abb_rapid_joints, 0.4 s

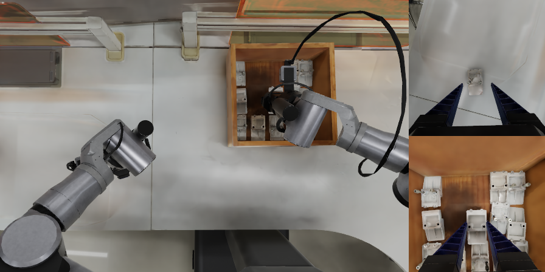R joints -71 -24 76 -70 -47 64 -19, 473 -42 45, 41 1 -91, 2 -100 0, 45. L joints -54 78 -82 -96 66 69 -61, 281 461 58, -11 40 -91, 96 28 0, 70. Camera 303 204 952, 5 -2 -100, 0 -100 2
T_ROB_R: MoveAbsJ [-71.0,-23.9,76.1,-69.5,-46.9,63.5,-19.4], vmax, fine, tool0;
T_ROB_R: g_MoveTo 44.5;
T_ROB_L: MoveAbsJ [-53.9,77.7,-81.6,-96.2,65.7,68.8,-60.5], vmax, fine, tool0;
T_ROB_L: g_MoveTo 70.3;

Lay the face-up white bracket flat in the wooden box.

T_ROB_R: MoveAbsJ [-70.2,-22.6,76.7,-67.1,-46.3,61.9,-19.8], vmax, fine, tool0;
T_ROB_R: g_MoveTo 28.0;
T_ROB_L: g_MoveTo 71.4;
